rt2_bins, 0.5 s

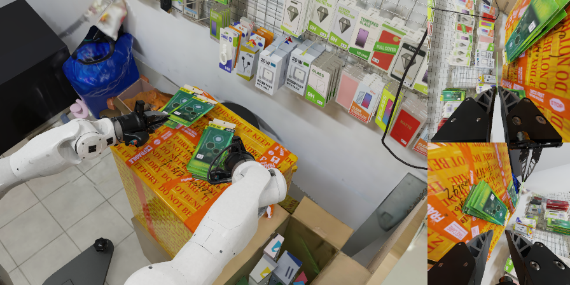R 652 -139 113, 40 69 -60, 29 53 80, 27. L 612 111 98, 94 -13 -31, -33 -10 -94, 4. Camera 191 -552 959, 42 45 -79, 73 -68 0

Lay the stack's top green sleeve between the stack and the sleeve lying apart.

0 125 125 121 132 129 123 174 129 127 84 113 177 127 193
